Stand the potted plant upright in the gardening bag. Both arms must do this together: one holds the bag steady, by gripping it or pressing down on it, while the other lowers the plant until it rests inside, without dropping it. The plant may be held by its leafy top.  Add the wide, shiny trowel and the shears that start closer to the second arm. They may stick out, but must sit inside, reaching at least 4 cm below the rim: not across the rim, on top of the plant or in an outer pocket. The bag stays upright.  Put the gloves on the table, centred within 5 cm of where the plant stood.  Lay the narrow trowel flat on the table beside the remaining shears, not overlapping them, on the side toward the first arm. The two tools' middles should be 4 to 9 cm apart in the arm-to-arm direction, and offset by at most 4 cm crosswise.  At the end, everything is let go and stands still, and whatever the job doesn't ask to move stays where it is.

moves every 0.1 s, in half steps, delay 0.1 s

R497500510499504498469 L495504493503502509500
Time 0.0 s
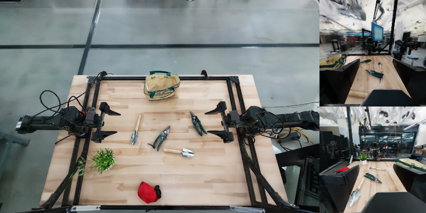C565 R554678313400498494494498600081 L455677310599493491491502400081

R494502519499508496469 L490508484504504518500
R488502536497516492480 L480508473508508527500
R483504551497522491500 L471502468510510533500
R480502561494528489500 L468502465511512536500
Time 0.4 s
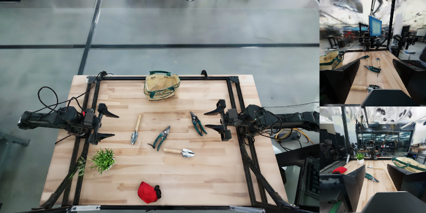C565 R552678318400501501501499600051 L452677306599506487486504401081

R479504563494528489500 L470506466512512538500
R480504563494528489500 L470508464512512538500
R480504563496528489500 L470506464512510538500
R480506563495528487500 L470506464512510538500
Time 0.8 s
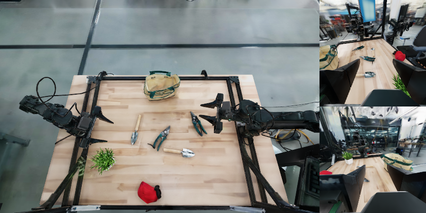C565 R549679330402509520520502598051 L445678299592533479476508403081

R480506563493528488500 L471506468512510538500
R480506561493528488500 L469506467511510536500
R480504563494528489500 L468506465512512538500
R481502565496528489500 L468506465512512538500
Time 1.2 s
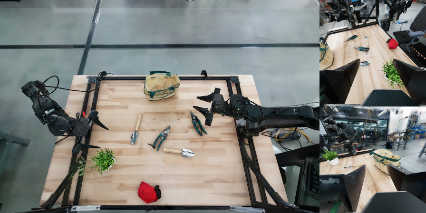C565 R544681342409520537539503592051 L439679292579557477467508406081

R480504563496528489500 L468504465512512538500
R480504561494526489500 L468506465511510536500
R483504553494524489500 L474504469510508533500
R489504538497518491500 L480504480508506523500
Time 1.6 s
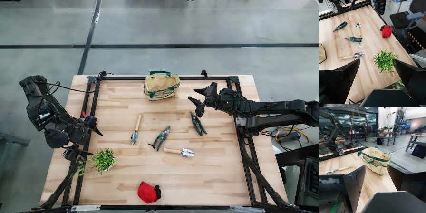C565 R541682354419528552555502584050 L433680285560577477458506410081

R490502529498514494500 L483502483507506519500
R494504530498512494500 L486504484507506519500
R493502526498512494500 L488502485504504518500
R495502521499510496500 L489502487503504514500
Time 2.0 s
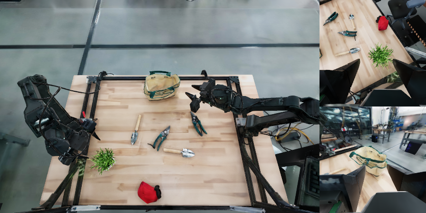C565 R539683360426533559563501578050 L429680282548585479453504412081

R495502517499508498500 L490502491504504511500
R497502514499506498500 L492502495503502508500
R496498512499504498500 L493502494503502508500
R498500511497504499500 L493502492503502508500
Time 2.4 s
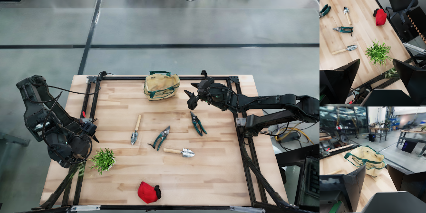C565 R538683363430534562567500575050 L428681280541589480451503413081

R497502510497506499500 L493502492503502509500
R497502510499506498500 L493502494503502509500
R496500508 L494502496503502508500
R500500504 L497500497
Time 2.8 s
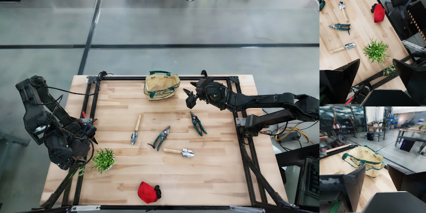C565 R537683365432536564569500573050 L426681278535592481450501414081

hold
hold
hold
hold
R491504510499500498462 L505516496
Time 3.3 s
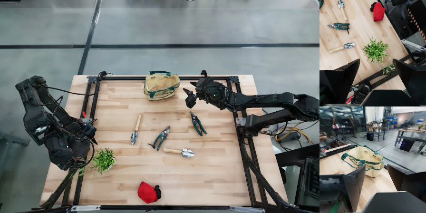C565 R537683365432536565569500572050 L426681278534592481449501414081

R482508521499502498462 L510530492
R466512536500502500474 L519550487
R455516546500500500494 L522562485
R469510533 L516544490
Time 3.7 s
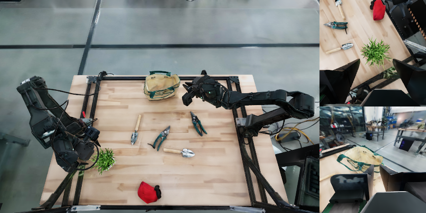C565 R533685370434536565570500571013 L429688276534592482450501414081

R471514530 L516540490
R464516535 L519548489
R469522533500502500500 L520554491
R480522522 L518544491
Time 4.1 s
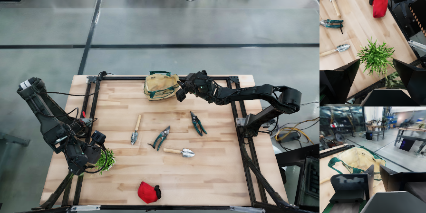C565 R526689377434537565570500571013 L432697274534592482450501414081

R491524510 L511530494
R498524505 L507518495
R500520500 L504508499
R500514500
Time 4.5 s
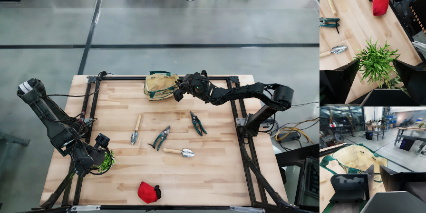C565 R525693379434537566570500571013 L434703273534592481449501414081

R500508500 L500500500500500500460
L500500500498498501460
L500500500500500500460
L500500500500500500460
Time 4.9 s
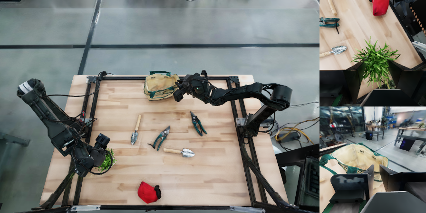C565 R525694379434536566570500571013 L434703273534592481449501414051

L500500500500500500460
L500500500500498500460
hold
hold
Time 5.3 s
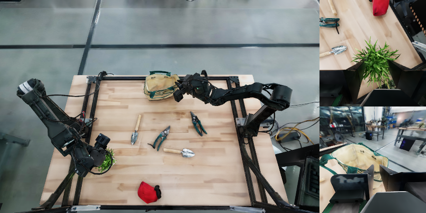C565 R525694379434536566570500571013 L434703273534592481450501414051

L501490502
L500478500
L500464500
L499456498
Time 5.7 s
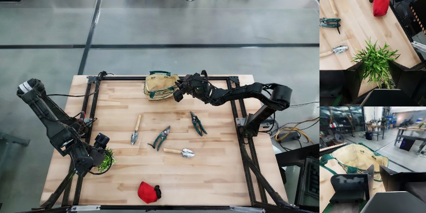C565 R525694379434536566570500571013 L434700273534592482450501413051

L502460499
L500468500
L500476500
L500480500
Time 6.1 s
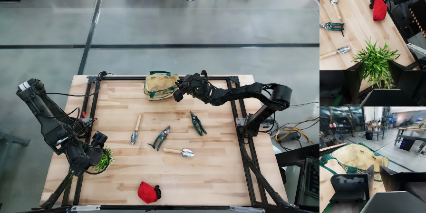C565 R525694379434536566570500571013 L434693273534592482450501413051

L502482499
L502486499
L500490500
L500490500
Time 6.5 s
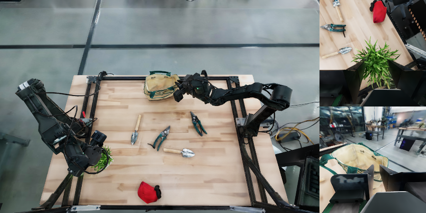C565 R525694379434536566570500571013 L434690273534592482450501413051

L502488499
L502490499
L500492500
hold
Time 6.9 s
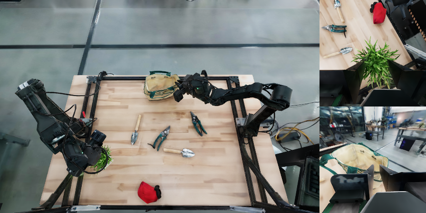C565 R525694379434536566570500571013 L434688273534592482450501413051

hold
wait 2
R500502500 L510482516499496498490
L518468532499490498490
R500502500 L525458546501484497490
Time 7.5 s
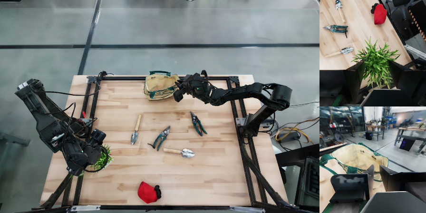C565 R525694379434536566570500571013 L435686275535592482452501412051

L526454548500484496490
R497502499 L529452549499482496490
L521466533499488498490
L519468535499488498490
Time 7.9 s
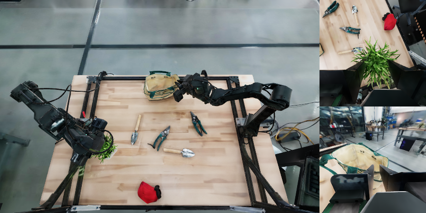C565 R525694379434536566570500571013 L441677284539591486462502407051

L525462544501486497490
L529454555501482497490
L518470536501488497490
L520476537501488497490
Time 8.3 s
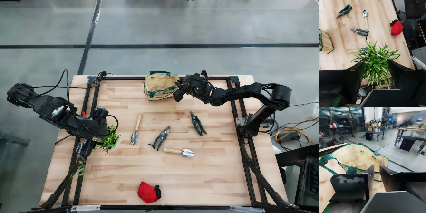C565 R525694379434536566570500571013 L445670292541590490471503404051

L528474547499486498490
L535468560501482497490
L519480535499490498490
L520486537499490498490
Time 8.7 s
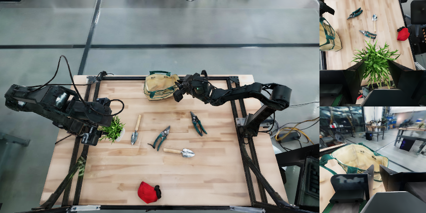C565 R525694379434536566570500571013 L451665301544590494481503402051

L529488551499486498490
L538482567500482496490
L524490542501488497490
L523492540499488498490
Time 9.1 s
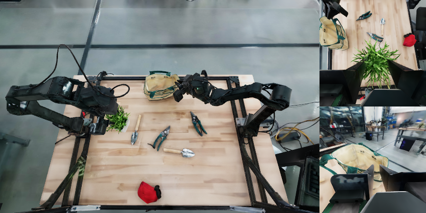C565 R525694379434536566570500571013 L456662311546589498491503400051

L530492553499486498490
L536490568501482497490
L525494544501490497490
L527492543499488498490
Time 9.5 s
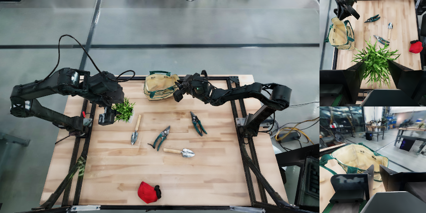C565 R525694379434536566570500571013 L462660321547588503500503400051

L532492552499486498490
L536490568500482496490
L525494544501488497490
L525494544499488498490
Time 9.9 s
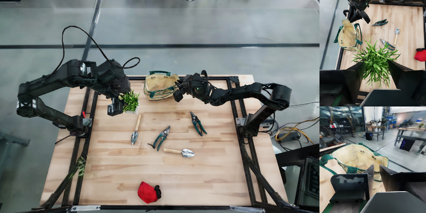C565 R525694379434536566570500571013 L468659332548587507510503401051

L531492555499486498490
L536492570500482496490
L527496543499488498490
L525498544499488498490
